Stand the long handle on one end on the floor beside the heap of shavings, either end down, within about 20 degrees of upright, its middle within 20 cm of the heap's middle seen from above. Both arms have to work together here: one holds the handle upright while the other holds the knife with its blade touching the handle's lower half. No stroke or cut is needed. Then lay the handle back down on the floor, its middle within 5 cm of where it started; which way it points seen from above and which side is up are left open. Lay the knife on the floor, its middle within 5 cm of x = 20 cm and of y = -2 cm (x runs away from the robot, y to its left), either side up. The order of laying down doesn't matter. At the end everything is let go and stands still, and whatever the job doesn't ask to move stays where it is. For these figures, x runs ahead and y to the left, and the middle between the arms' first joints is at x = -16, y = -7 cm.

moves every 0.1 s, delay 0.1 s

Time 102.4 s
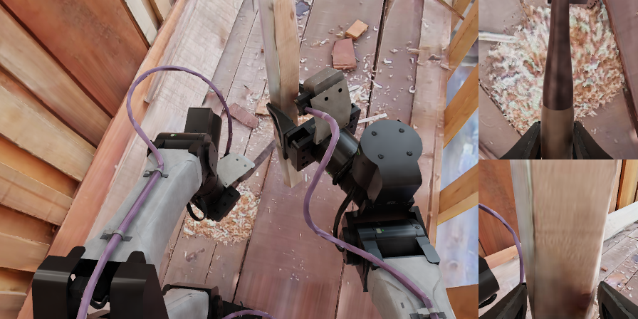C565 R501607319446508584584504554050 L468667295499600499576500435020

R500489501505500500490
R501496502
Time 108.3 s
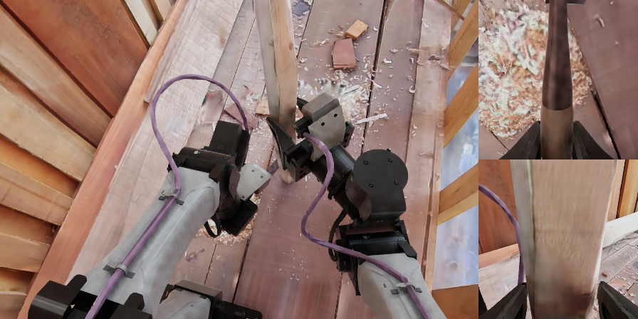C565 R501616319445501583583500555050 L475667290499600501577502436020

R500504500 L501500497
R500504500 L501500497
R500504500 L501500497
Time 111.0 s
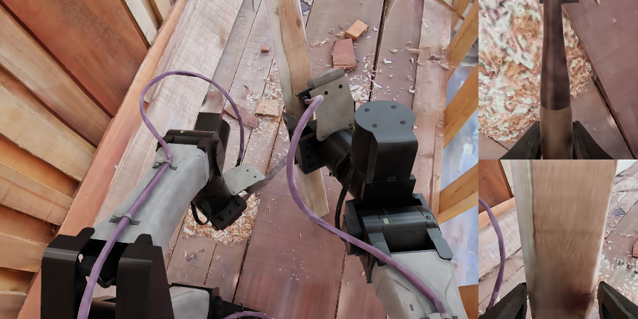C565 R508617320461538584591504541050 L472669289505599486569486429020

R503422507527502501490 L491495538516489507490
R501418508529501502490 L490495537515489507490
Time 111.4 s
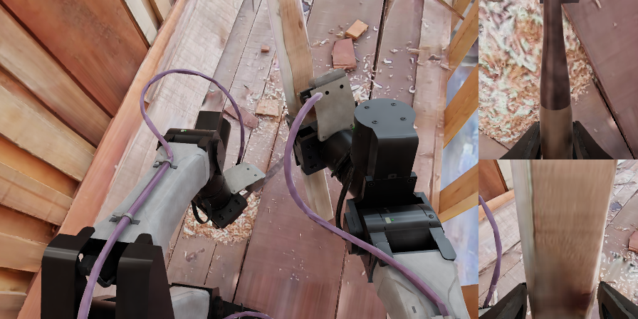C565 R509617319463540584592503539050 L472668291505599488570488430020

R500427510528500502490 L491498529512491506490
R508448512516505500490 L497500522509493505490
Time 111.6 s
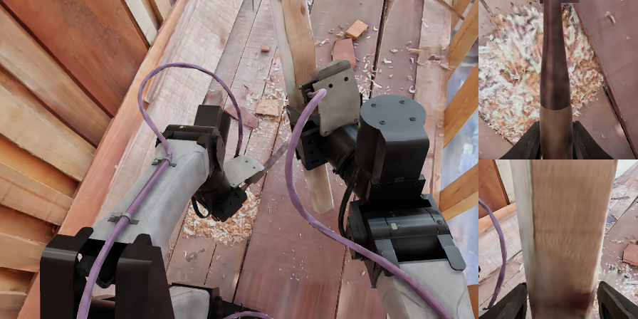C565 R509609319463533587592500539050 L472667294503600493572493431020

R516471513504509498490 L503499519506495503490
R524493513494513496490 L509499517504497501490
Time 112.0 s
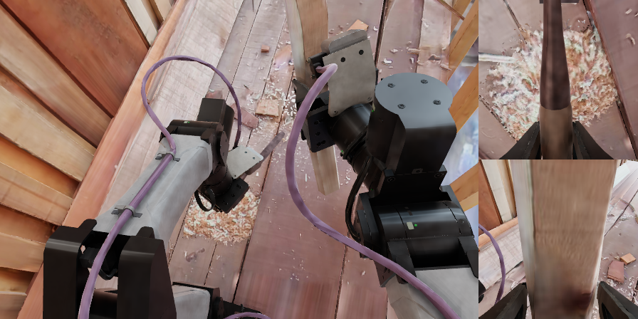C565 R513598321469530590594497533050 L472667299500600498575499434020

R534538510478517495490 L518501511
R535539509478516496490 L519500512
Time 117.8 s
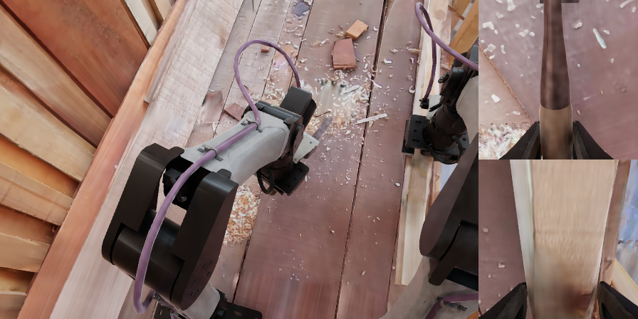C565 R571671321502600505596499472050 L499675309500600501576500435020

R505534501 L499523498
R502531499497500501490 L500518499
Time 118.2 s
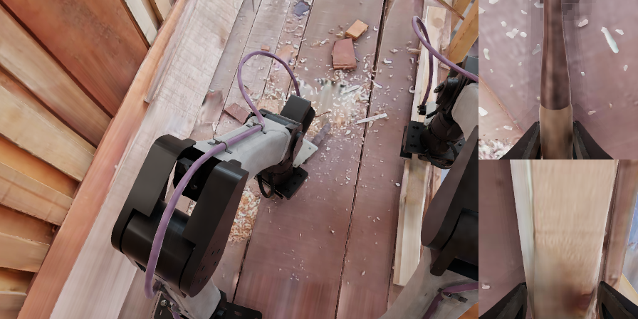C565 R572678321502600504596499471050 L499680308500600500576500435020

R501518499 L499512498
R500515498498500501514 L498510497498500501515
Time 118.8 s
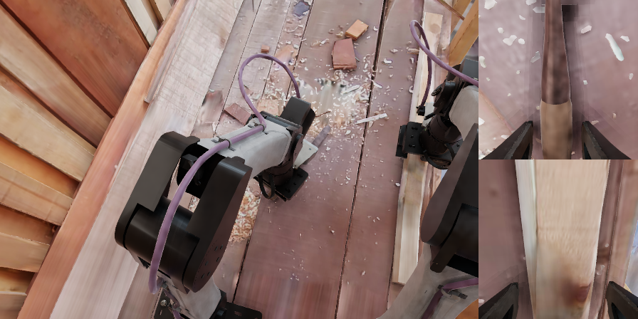C565 R572680323503600506596499471063 L499682309500600501576500435034

R499513495497500502500 L498507496
R498503495497500502500 L497496496
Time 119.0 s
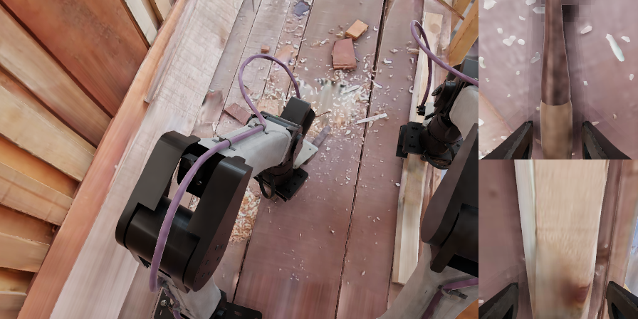C565 R572680322503600506596499471063 L499682309500600501576500435034

R497491496497500502500 L498484496
R493467499500499501500 L497463493
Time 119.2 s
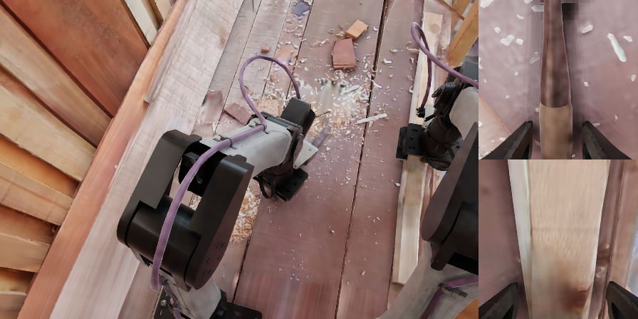C565 R572681322502600504596499471063 L499682309500600500576500435034

R490446503502500500500 L497442493
R484430507506500499500 L499428493
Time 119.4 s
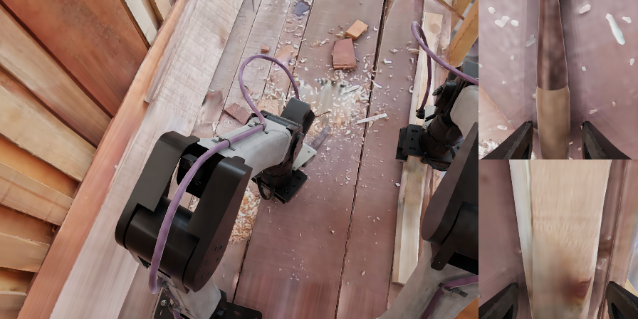C565 R572680321501600502596500471063 L498679307499600498576499435034

R479419510509500497500 L498426489
R480438508508500498500 L495451485
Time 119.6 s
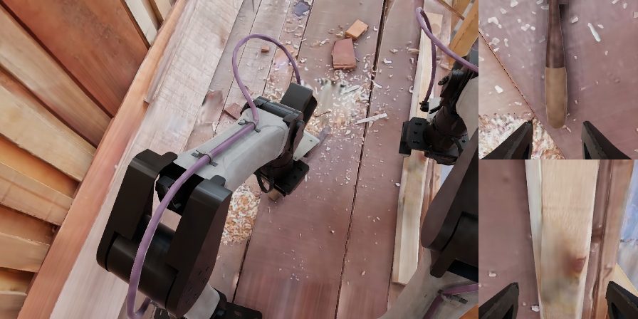C565 R571671322502600504596499472063 L499668308501600501576500435034

R485462504505501500500 L493474486497500502500
R493483499 L494489489497500502500
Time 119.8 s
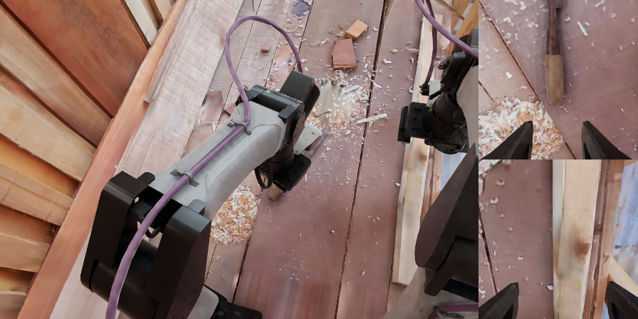C565 R568661324504599509596499473063 L499661307501600502576500435034

R496492498 L496492494
R497491500 L499492498
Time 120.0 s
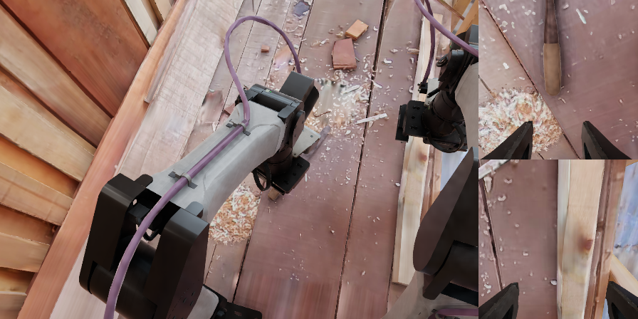C565 R567660323504600509596499473063 L498660305500600500576500435034

R498491501 L500492499
R498491502 L500493500
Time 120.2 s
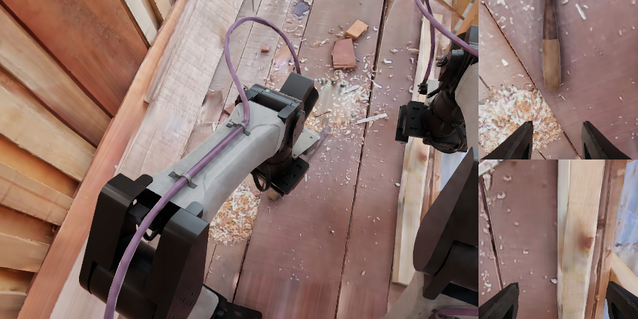C565 R567660323503600508596499473063 L498660304499600498576500435034

R498491503 L501493502
R499492504 L502494502
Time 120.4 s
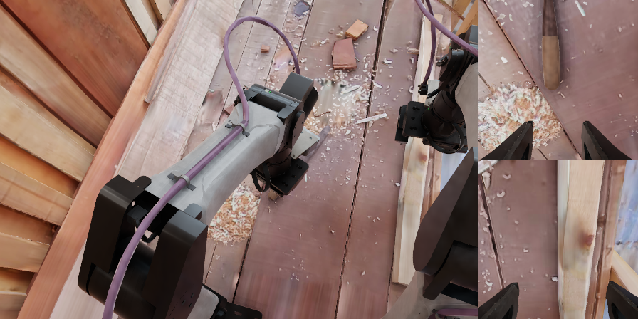C565 R567660322503600508596499472063 L498660304499600498576500435034

R499493503 L502497503
R499494502
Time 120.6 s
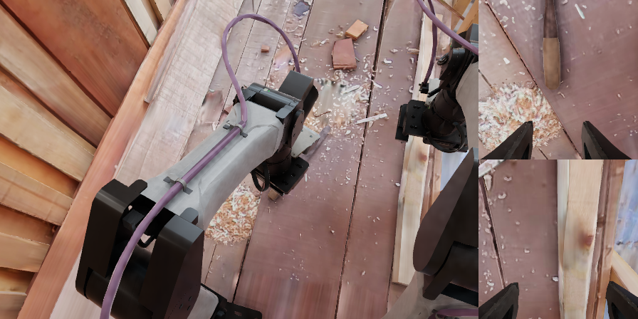C565 R567660323503600508596499471063 L498659304499600499576500435034

R499497501
hold
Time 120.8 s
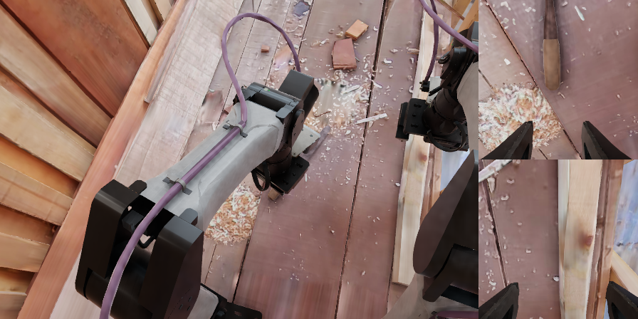C565 R566659323503600509596500471063 L498658304500600500576500435034

hold
hold
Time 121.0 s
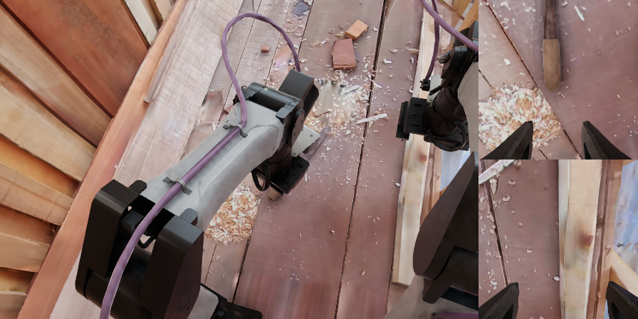C565 R566658323503599510596500471063 L498658304500600500576500435034

hold
hold
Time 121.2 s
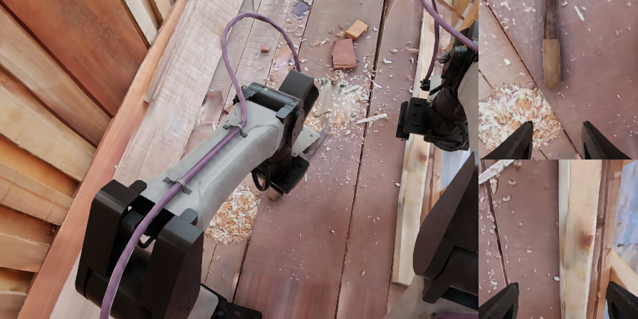C565 R566658323503599510596500471063 L498658304500600500576500435034

hold
hold
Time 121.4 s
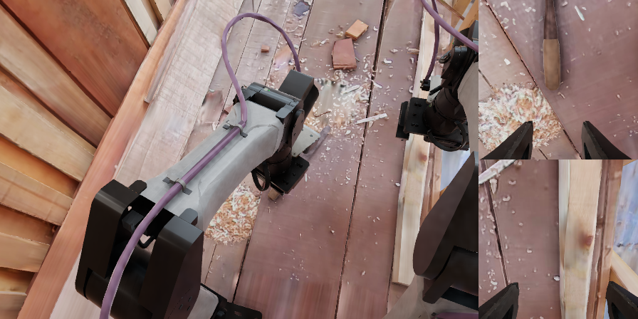C565 R566658323503599510596500471063 L498658304500600500576500435034

hold
hold
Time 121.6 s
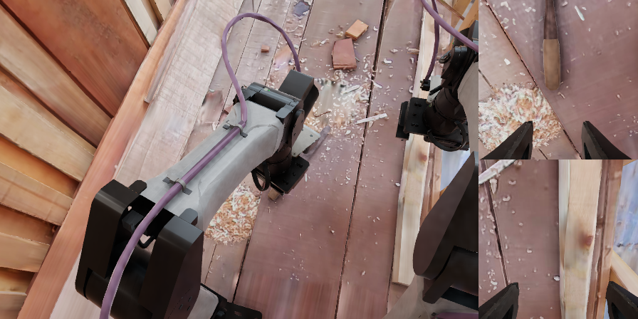C565 R566658323503599510596500471063 L498658304500600500576500435034

hold
hold
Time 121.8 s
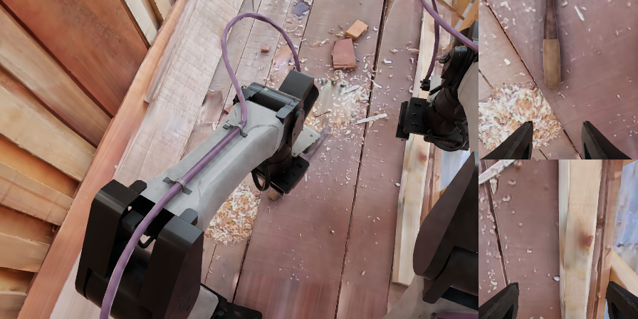C565 R566658323503599510596500471063 L498658304500600500576500435034

hold
hold
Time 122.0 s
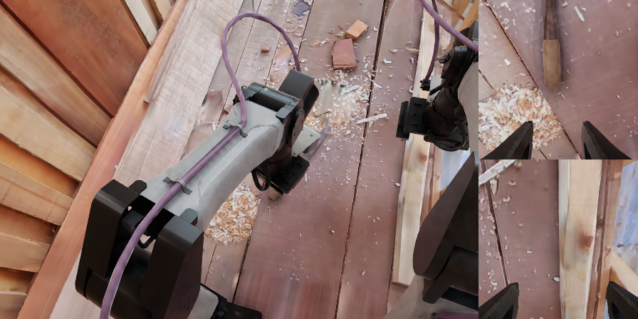C565 R566658323503599510596500471063 L498658305500600500576500435034

done
